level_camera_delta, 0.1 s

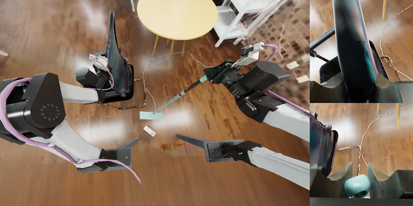R 277 367 282, -23 27 93, 94 32 14, 22. L -284 480 376, 16 17 97, 93 29 -21, 19. Camera 1452, 2 96 28, 100 -2 0

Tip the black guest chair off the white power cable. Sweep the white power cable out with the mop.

R468458495512508508478 L486511493494494488481
